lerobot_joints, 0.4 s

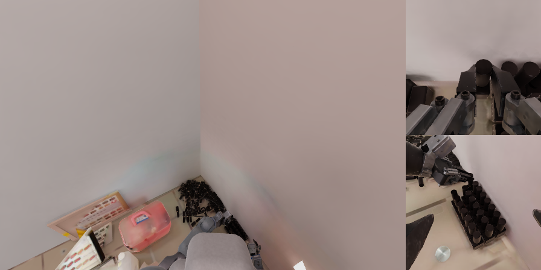R joints -115 71 27 123 12 -14 4, 297 -213 227, 80 11 -59, 15 -99 1, 101. L joints 49 -90 5 -60 7 18 23, 492 -162 83, 44 -63 -64, -82 -57 1, 15. Camera -50 33 1539, 68 3 -73, 4 -100 0
{"right_j1.pos": -114.6, "right_j2.pos": 70.7, "right_j3.pos": 27.4, "right_j4.pos": 122.8, "right_j5.pos": 11.6, "right_j6.pos": -13.6, "right_j7.pos": 4.2, "right_grip.pos": 100, "left_j1.pos": 49.1, "left_j2.pos": -89.8, "left_j3.pos": 4.8, "left_j4.pos": -59.7, "left_j5.pos": 7.1, "left_j6.pos": 17.5, "left_j7.pos": 22.8, "left_grip.pos": 15}

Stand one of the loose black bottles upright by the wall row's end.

{"right_j1.pos": -114.6, "right_j2.pos": 70.7, "right_j3.pos": 27.4, "right_j4.pos": 122.8, "right_j5.pos": 11.6, "right_j6.pos": -13.6, "right_j7.pos": 4.2, "right_grip.pos": 100, "left_j1.pos": 47.4, "left_j2.pos": -89.3, "left_j3.pos": 7.6, "left_j4.pos": -57.3, "left_j5.pos": 5.5, "left_j6.pos": 16.8, "left_j7.pos": 21.8, "left_grip.pos": 0}
